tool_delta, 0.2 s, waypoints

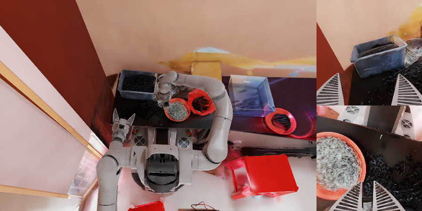R 38 1286 665, 0 100 8, -98 2 -19, 20. L -225 1181 558, 4 38 93, 95 28 -16, 119. Camera 1383, 0 89 46, 100 0 0

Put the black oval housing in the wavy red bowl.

R524574537498503468501 L500500500500500500499
